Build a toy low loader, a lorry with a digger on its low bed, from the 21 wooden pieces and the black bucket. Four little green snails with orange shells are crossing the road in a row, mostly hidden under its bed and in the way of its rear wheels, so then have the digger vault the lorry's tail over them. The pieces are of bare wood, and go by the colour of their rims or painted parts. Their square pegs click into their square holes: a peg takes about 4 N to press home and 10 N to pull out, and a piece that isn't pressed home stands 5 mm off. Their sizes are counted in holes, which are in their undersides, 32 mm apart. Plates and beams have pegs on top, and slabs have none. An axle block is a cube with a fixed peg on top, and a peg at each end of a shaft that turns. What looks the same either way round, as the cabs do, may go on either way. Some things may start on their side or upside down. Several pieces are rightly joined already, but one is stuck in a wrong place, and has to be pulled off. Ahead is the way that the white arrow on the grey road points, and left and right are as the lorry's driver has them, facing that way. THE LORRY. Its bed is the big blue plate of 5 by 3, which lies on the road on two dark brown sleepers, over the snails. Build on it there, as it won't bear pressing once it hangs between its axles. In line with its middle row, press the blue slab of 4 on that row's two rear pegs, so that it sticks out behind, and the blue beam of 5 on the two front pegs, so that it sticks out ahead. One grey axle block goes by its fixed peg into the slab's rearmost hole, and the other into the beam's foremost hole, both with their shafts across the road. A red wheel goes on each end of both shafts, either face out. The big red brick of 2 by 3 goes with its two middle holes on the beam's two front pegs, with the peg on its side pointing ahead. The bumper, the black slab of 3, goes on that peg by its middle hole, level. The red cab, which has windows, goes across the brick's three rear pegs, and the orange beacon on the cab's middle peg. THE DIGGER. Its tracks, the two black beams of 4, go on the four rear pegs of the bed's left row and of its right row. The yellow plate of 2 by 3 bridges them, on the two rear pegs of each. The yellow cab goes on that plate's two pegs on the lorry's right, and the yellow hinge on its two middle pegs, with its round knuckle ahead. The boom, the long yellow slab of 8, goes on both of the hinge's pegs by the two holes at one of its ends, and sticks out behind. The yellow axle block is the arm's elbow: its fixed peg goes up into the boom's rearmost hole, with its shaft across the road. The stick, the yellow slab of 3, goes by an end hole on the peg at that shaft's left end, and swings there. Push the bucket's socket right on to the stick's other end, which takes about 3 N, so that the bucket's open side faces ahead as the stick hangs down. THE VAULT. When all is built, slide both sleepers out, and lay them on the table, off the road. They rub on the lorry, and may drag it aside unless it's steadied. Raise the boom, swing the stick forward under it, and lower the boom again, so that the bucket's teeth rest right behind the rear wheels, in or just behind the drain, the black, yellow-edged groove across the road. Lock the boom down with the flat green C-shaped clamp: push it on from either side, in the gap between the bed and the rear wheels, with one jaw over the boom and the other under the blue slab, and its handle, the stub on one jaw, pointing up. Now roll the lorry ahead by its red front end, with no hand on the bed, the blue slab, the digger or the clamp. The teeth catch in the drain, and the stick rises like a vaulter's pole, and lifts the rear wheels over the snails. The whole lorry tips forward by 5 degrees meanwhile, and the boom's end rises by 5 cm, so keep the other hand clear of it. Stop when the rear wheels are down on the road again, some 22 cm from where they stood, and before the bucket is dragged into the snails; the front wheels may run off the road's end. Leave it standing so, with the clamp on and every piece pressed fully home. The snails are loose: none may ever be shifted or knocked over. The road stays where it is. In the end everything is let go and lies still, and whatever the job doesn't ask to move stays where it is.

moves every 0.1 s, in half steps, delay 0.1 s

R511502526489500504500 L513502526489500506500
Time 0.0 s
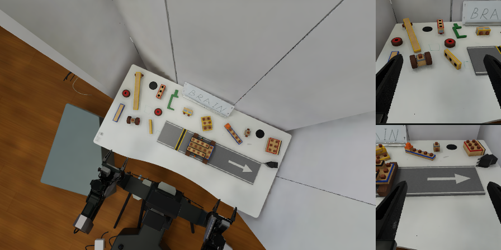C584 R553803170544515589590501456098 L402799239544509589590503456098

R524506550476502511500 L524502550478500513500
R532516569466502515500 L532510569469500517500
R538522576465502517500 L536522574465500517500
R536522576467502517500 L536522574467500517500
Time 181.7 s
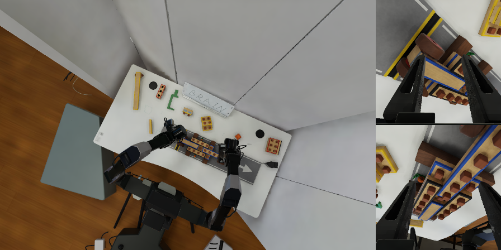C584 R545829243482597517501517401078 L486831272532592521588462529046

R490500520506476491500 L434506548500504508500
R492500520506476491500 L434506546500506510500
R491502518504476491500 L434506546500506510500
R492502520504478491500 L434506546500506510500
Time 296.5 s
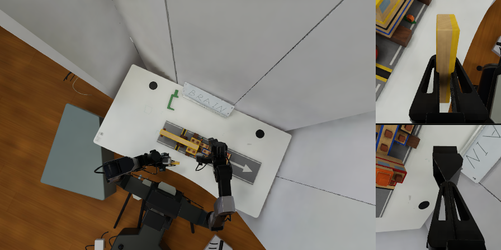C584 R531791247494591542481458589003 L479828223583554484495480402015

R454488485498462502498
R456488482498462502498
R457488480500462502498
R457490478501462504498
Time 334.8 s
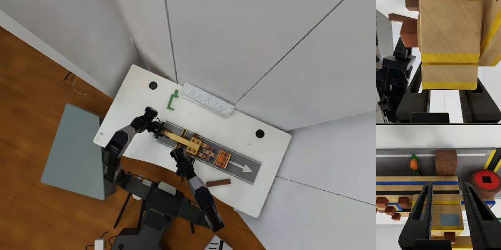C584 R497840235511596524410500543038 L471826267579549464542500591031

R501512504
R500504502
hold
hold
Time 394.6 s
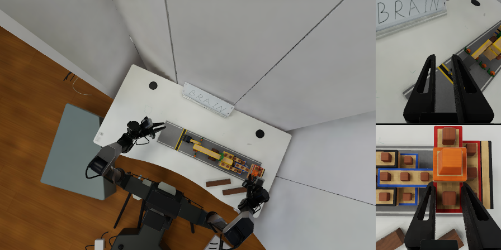C584 R596827205529571565591501459031 L465804280590532529537476410022

R504498501
hold
hold
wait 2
R502500500500500500514
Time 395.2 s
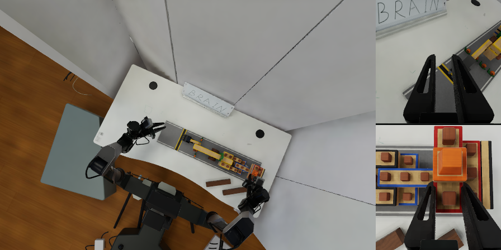C584 R596827205529571564591501459031 L465804280590532529537476410022

R502500500500500500511
R500500500500500500507
hold
hold
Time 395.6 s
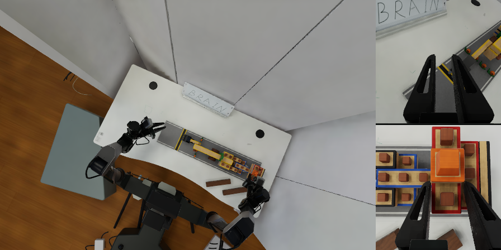C584 R597827205529571564591500458042 L465804280590532529537476410022

hold
R494476493
R491454484
R492432479
R492426481505498495500
R492430481503498495500
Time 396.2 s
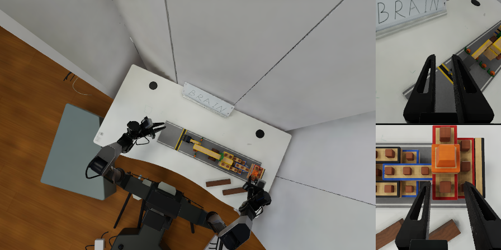C584 R595819201528572563591501459042 L465804280590532529537476410022

R492436481
R494458489
R497478496
R498494500
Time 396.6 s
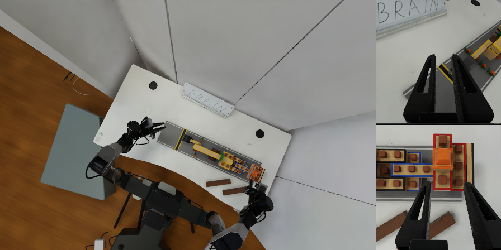C584 R594811198529571564591500459042 L465804280590532529537476410022

hold
hold
hold
hold
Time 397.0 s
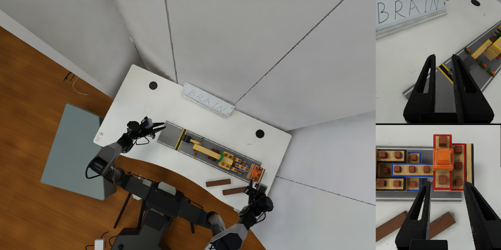C584 R594811198529571564591500459042 L465804280590532529537476410022

hold
hold
hold
hold
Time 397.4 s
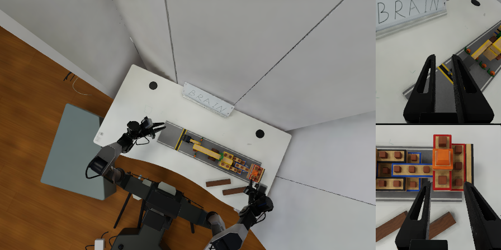C584 R594811199529571564591500459042 L465804280590532529537476410022

hold
hold
hold
hold
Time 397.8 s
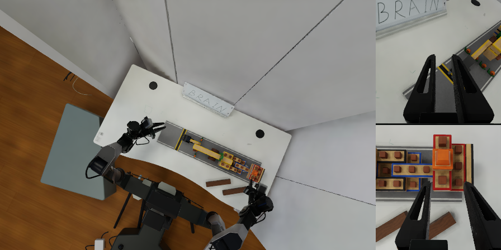C584 R594811199529571564591500459042 L465804280590532529537476410022

done
